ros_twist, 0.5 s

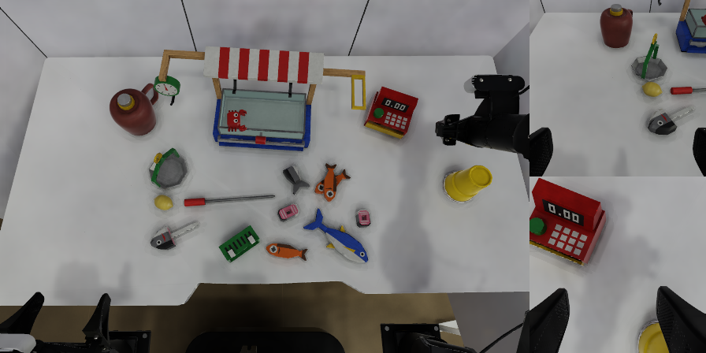R 418 -381 159, 50 0 -87, 1 -100 1, 62. L 110 303 195, 86 -4 -51, -3 -100 2, 100. Camera 127 2 757, 31 -1 -95, -2 -100 0

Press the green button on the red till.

right_twist: {linear: {x: 0.082, y: 0.076, z: -0.026}, angular: {x: -0.01, y: 0.04, z: 0.26}}
right_gripper: {position: 0.051}
left_twist: {linear: {x: 0.000, y: 0.000, z: 0.000}, angular: {x: 0.00, y: 0.00, z: 0.00}}
left_gripper: {position: 0.100}
